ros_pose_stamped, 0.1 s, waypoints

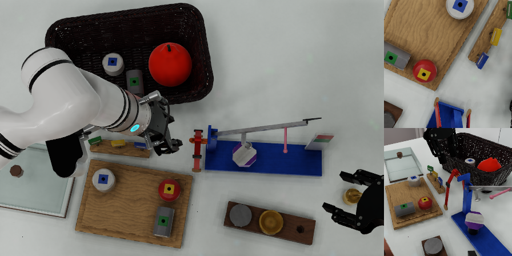R 249 -188 172, 39 66 -64, 86 -52 0, 51. L 350 79 157, 12 -34 -93, 94 33 0, 36. Camera 93 41 1025, 29 0 -96, 1 -100 0
right_pose: {position: {x: 0.2489, y: -0.1879, z: 0.1720}, orientation: {x: -0.790, y: -0.445, z: -0.366, w: 0.209}}
right_gripper: {position: 0.0506}
left_pose: {position: {x: 0.3502, y: 0.0794, z: 0.1574}, orientation: {x: 0.568, y: 0.802, z: -0.106, w: 0.149}}
left_gripper: {position: 0.0358}

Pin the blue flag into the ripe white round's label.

right_pose: {position: {x: 0.2486, y: -0.1875, z: 0.1718}, orientation: {x: -0.792, y: -0.444, z: -0.366, w: 0.204}}
right_gripper: {position: 0.0516}
left_pose: {position: {x: 0.3541, y: 0.1003, z: 0.1468}, orientation: {x: 0.439, y: 0.879, z: -0.080, w: 0.167}}
left_gripper: {position: 0.0364}
